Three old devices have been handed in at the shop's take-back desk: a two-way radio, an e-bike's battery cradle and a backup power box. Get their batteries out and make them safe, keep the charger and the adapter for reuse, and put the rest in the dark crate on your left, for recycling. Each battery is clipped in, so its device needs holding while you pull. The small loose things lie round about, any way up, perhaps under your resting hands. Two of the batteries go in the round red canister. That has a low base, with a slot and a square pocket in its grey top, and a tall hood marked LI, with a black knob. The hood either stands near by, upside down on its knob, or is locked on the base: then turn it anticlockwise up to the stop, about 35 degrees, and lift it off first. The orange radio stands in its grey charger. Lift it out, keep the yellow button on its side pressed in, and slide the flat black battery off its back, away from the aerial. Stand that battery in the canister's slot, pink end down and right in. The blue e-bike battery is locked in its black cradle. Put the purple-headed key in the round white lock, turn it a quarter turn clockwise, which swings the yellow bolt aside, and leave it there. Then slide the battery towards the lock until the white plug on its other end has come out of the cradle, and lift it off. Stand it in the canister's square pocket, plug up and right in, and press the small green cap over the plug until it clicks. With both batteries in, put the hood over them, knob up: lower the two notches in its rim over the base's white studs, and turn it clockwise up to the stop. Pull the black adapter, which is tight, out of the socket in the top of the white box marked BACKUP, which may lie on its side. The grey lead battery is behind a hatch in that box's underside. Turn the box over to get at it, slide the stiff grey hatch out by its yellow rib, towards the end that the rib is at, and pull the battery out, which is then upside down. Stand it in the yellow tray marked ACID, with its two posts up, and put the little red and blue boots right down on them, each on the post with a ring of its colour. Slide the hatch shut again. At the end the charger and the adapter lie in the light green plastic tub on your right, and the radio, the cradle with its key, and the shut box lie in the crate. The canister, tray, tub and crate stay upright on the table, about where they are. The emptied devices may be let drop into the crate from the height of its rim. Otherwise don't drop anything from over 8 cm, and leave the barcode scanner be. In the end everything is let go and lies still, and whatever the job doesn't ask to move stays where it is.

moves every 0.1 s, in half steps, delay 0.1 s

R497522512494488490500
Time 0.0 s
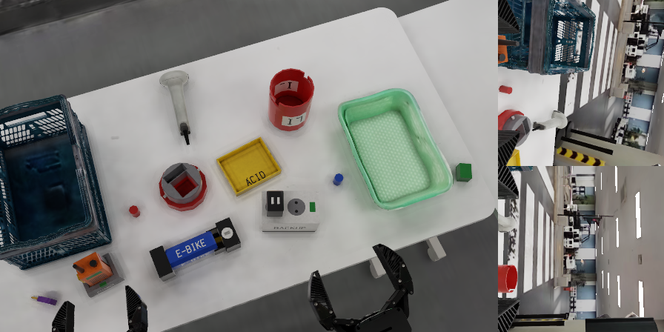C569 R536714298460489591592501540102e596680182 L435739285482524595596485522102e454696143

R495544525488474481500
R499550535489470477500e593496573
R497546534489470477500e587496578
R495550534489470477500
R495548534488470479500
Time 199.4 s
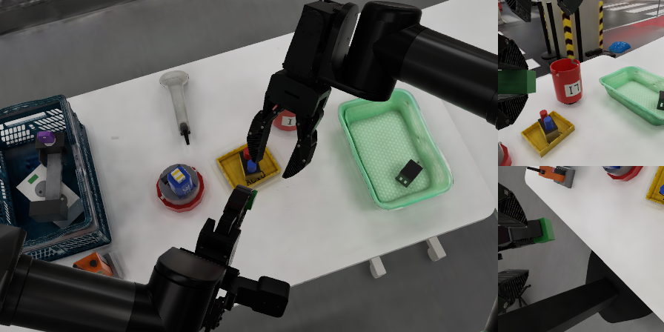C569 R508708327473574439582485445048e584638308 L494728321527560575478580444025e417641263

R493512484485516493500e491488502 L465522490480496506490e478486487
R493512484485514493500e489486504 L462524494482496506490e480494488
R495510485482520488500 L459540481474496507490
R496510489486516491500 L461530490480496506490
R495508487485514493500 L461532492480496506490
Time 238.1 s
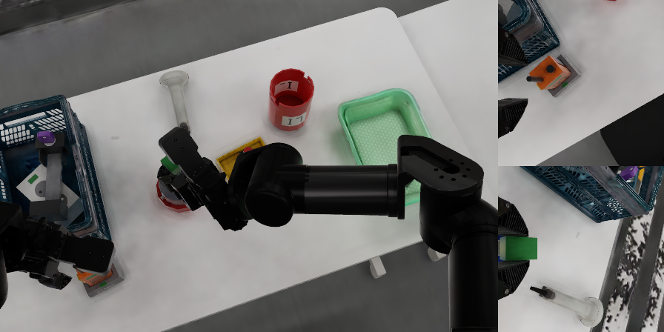C569 R460755349453571553575500566025e568679302 L418745294500600500480500402038e387632231

R491488514
R494488509
R496488507
R496488507
R496488507
R496488507
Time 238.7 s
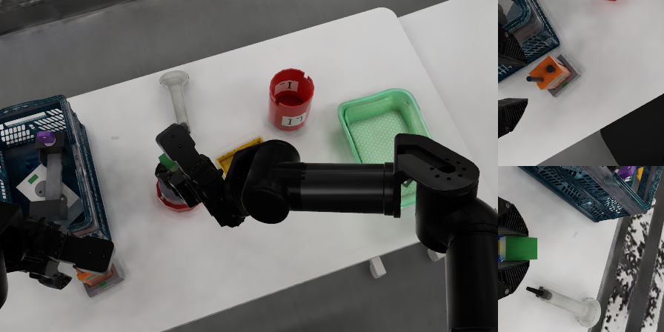C569 R459754350453571553575500566025e567679302 L418745294500600500480500402038e387632231

R497490505
R498496502
hold
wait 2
R506500489
R512500482
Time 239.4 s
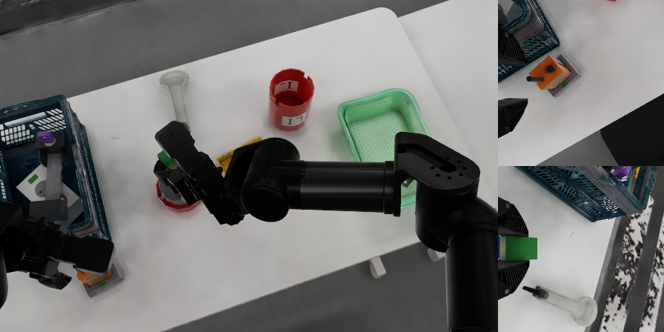C569 R459753350452570553575500566025e568679303 L418745294500600500480500402038e387632231

R516504481
R516506483
R513506486
R510510490
R510514490
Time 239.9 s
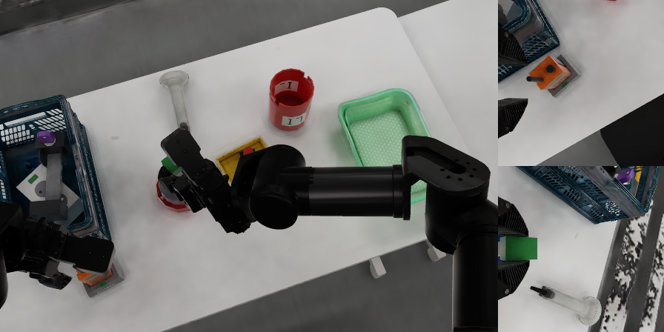C569 R461753347452570553575500566025e571679302 L418745294500600500480500402038e387632231

R511516488
R511516488
R508510493
R507508497
R504504499
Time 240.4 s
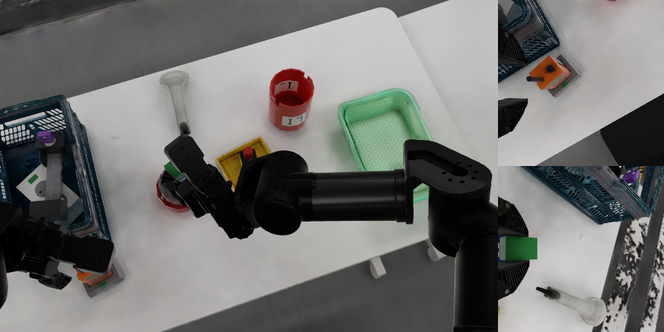C569 R463755345452570553575500566025e572680301 L418745294500600500480500402038e387632231

R504504499
R502504498
hold
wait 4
R500502500502498500490
R500506500
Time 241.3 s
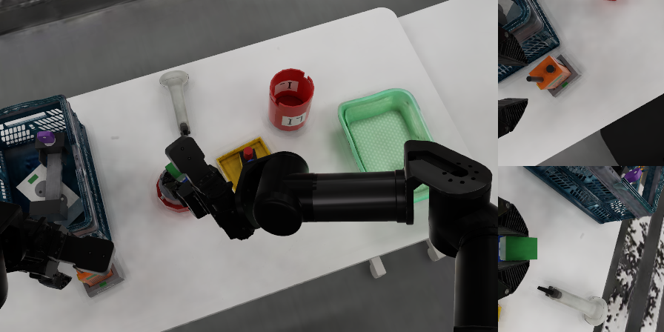C569 R463755345452570554575500567025e572680301 L418745294500600500480500402038e387632231

R502508498
R502508500
R500506500
R500508500
R500510498
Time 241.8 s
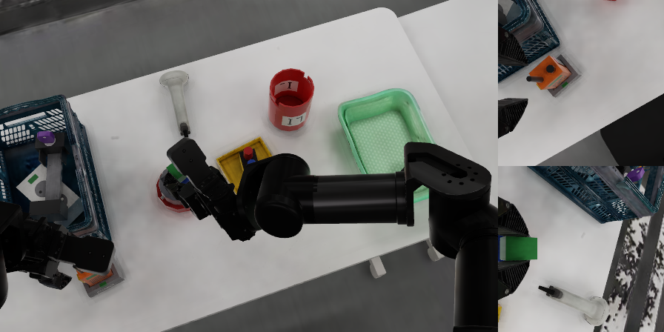C569 R463757345452569554575500567025e572681301 L418745294500600500480500402038e387632231

R501510496
R501508494
R503510495
R503510495
R501510494
R503510495
R503508495
R503508495
R503510495
R503510495
R503508495
R503508495
R503510495
R501490496
R501472496
R492472509
